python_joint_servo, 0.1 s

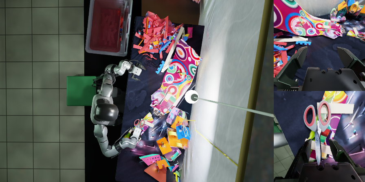R joints -36 -58 27 -20 1 51 70, 245 -162 48, 9 33 -94, 96 -26 0, 45. L joints -4 48 55 -42 2 85 -83, 217 289 173, 76 -28 -59, -33 -94 3, 82. Camera 258 211 2006, -3 -2 -100, 99 16 -3
right.servo_j([-0.636, -1.015, 0.473, -0.353, 0.013, 0.892, 1.221])
right.gripper.move(0.045)
left.servo_j([-0.072, 0.838, 0.953, -0.740, 0.035, 1.475, -1.454])
left.gripper.move(0.082)

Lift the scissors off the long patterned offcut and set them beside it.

right.servo_j([-0.630, -1.000, 0.498, -0.333, 0.004, 0.868, 1.214])
right.gripper.move(0.042)
